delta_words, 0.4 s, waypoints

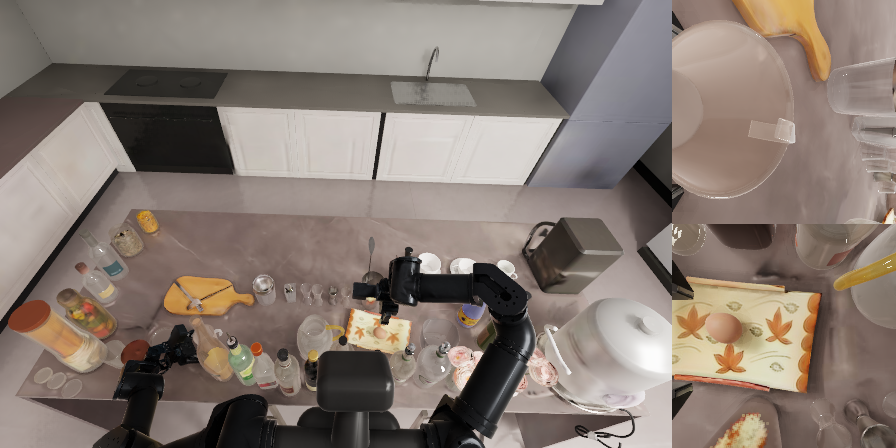R 194 1053 530, -5 99 9, 11 -9 99, 59. L -446 1230 486, 64 58 51, 63 0 -78, 94. Camera 1241, 2 74 67, 100 -3 0

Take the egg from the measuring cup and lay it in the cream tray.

R right 0 tipaway 0 open 1 L left 34 up 97 near 27 tipaway 0 open 1
